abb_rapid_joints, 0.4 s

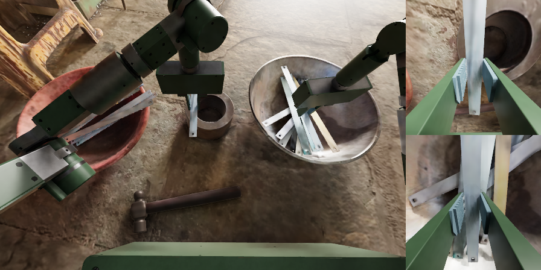R joints 139 -84 -107 -77 18 115 9, 540 -248 93, 12 1 -99, 14 -99 1, 21. L joints -136 -96 145 -77 -34 107 -58, 541 102 125, 2 -1 -100, -1 -100 1, 21. Camera 226 71 579, 43 1 -90, 1 -100 0
T_ROB_R: MoveAbsJ [138.7,-83.9,-107.0,-76.9,18.3,115.1,9.0], vmax, fine, tool0;
T_ROB_R: g_MoveTo 20.7;
T_ROB_L: MoveAbsJ [-135.9,-96.4,144.5,-77.1,-33.7,107.4,-58.2], vmax, fine, tool0;
T_ROB_L: g_MoveTo 21.1;

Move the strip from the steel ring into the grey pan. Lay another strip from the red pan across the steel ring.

T_ROB_R: MoveAbsJ [138.1,-82.6,-108.2,-76.4,20.0,113.6,9.6], vmax, fine, tool0;
T_ROB_R: g_MoveTo 39.8;
T_ROB_L: MoveAbsJ [-135.5,-99.6,144.1,-72.6,-31.2,105.8,-57.7], vmax, fine, tool0;
T_ROB_L: g_MoveTo 0.0;
